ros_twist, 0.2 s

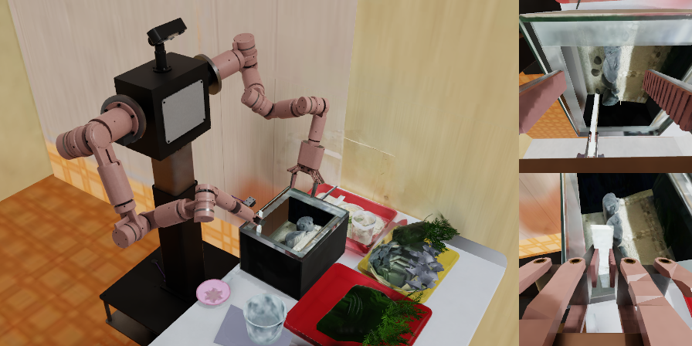R 432 -93 221, 15 66 -74, 98 -22 1, 10. L 477 112 235, -2 -31 -95, 100 -6 0, 81. Camera 1201 -1240 1365, -46 69 -56, 83 56 0

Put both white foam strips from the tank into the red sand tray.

right_twist: {linear: {x: 0.021, y: 0.029, z: 0.004}, angular: {x: 0.19, y: -0.01, z: 0.00}}
right_gripper: {position: 0.000}
left_twist: {linear: {x: 0.000, y: 0.000, z: 0.000}, angular: {x: 0.00, y: 0.00, z: 0.00}}
left_gripper: {position: 0.081}
